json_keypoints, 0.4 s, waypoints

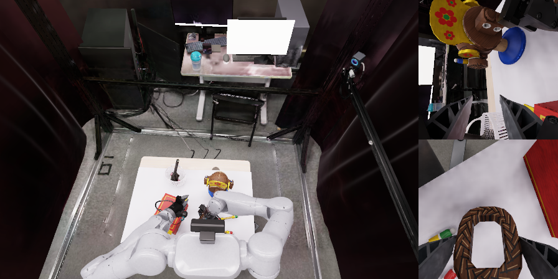R 236 32 110, -14 32 -93, 62 77 17, 68. L 335 140 209, 75 -47 -46, -49 8 -87, 32. Camera -105 -16 1518, 54 3 -84, 4 -100 -1
{"right": {"points": [253.7, -6.5, 221.9, 209.1, -1.2, 102.2, 263.7, 66.1, 117.2]}, "left": {"points": [244.6, 196.8, 264.8, 321.9, 142.4, 186.5, 347.3, 138.2, 231.8]}}

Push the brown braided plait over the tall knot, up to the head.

{"right": {"points": [254.9, -4.8, 252.1, 265.9, -11.6, 130.6, 285.7, 29.8, 139.0]}, "left": {"points": [244.5, 196.8, 264.8, 321.6, 142.4, 186.2, 347.2, 138.2, 231.7]}}
